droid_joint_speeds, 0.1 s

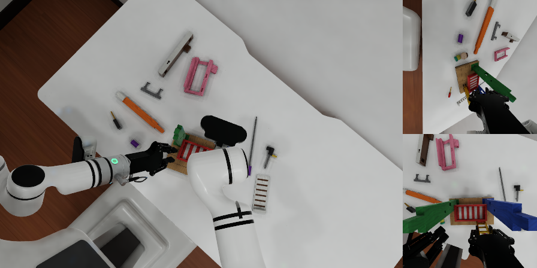R joints 72 115 48 46 66 -77 -149, 322 -38 102, -7 0 -100, 40 -92 -3, 36. L joints -8 -97 -21 -115 20 53 -15, 289 67 141, 61 -35 -71, 79 34 50, 25. Camera 319 -14 843, 9 9 -99, 68 -73 0

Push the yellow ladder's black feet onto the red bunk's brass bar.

[0.03, 0.01, 0.00, -0.06, 0.03, 0.00, -0.05, 0.47, 0.00, 0.00, 0.00, 0.00, 0.00, 0.00, 0.00, 0.59]
